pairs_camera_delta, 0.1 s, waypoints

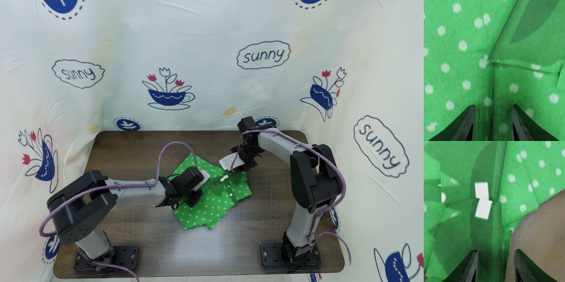R 90 108 906, -38 55 74, -51 -79 33, 29. L -65 201 888, 29 19 94, 74 57 -35, 29. Camera 880, 3 -56 -83

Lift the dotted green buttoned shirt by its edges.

R: position x=+0 y=+1 z=+1 rotation rx=+0.1 ry=-0.3 rz=+0.2 grip=-1 | L: position x=+2 y=-1 z=-1 rotation rx=-0.3 ry=+1.1 rz=+0.1 grip=+1
